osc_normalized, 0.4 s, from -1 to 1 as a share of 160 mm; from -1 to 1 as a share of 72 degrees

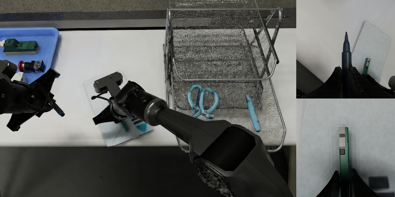R 420 99 25, 40 25 -88, 51 -86 -1, 10. L 361 246 169, 50 -8 -86, 67 -60 44, 11. Camera 2 -11 703, 57 2 -82, 2 -100 -2

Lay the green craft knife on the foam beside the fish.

[0.000, 0.003, -0.002, 0.000, 0.000, 0.000, 1.00, 0.000, 0.000, 0.000, 0.000, 0.000, 0.000, 1.00]
